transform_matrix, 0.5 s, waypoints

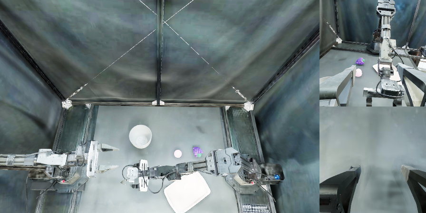R -27 137 29, -3 71 -71, 100 2 -2, 67. L 22 181 284, 7 -100 2, -99 -7 13, 67. Camera -163 13 1135, 46 -2 -89, 1 -100 2
right matrix: -0.001 1.000 -0.030 -0.027 0.706 0.022 0.708 0.137 0.708 -0.020 -0.705 0.029; gripper: 0.067
left matrix: 0.127 -0.989 0.071 0.022 0.032 -0.067 -0.997 0.181 0.991 0.129 0.023 0.284; gripper: 0.067

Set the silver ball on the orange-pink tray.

right matrix: 0.040 0.999 0.011 0.012 0.834 -0.039 0.551 0.061 0.551 -0.013 -0.835 0.089
